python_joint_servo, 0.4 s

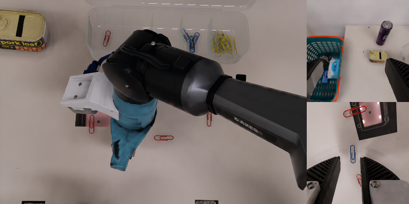R joints 51 103 -67 3 60 -24, 190 -25 32, -6 2 -100, 97 -25 -6, 28. L joints -1 42 -69 0 68 0, 213 290 338, 80 0 -60, 1 -100 2, 94. Camera 7 -11 699, 34 -7 -94, -1 -100 7
right.servo_j([0.886, 1.804, -1.172, 0.056, 1.047, -0.421])
right.gripper.move(0.028)
left.servo_j([-0.013, 0.739, -1.202, -0.006, 1.191, 0.004])
left.gripper.move(0.094)

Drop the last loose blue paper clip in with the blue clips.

right.servo_j([0.887, 1.836, -1.133, 0.064, 0.963, -0.411])
